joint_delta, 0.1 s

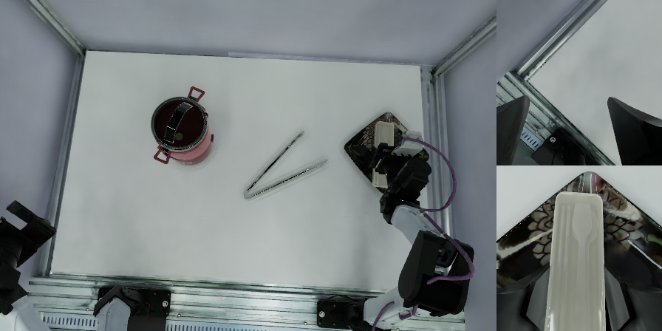R joints -14 114 49 36 -11 -5, 477 -394 35, 89 -2 -46, -3 -100 -1, 55. L joints 46 61 72 -62 1 0, 171 487 256, 45 45 -77, 72 -70 1, 89. Camera 197 -1 1009, 21 1 -98, 6 -100 0

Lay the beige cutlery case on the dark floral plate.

R492514497550512504460 L500500500500500500501
